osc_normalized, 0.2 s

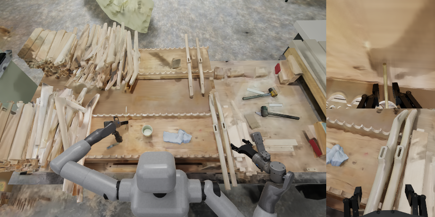R 257 -441 268, 75 29 -60, 35 -94 -1, 72. L 515 295 22, 55 -18 -82, 3 98 -20, 23. Camera -88 -28 1207, 52 2 -85, 1 -100 -2

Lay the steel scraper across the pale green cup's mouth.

[0.000, 0.000, 0.000, 0.000, 0.000, 0.000, -1.00, 0.003, 0.003, 0.002, -0.001, -0.004, -0.010, 0.27]
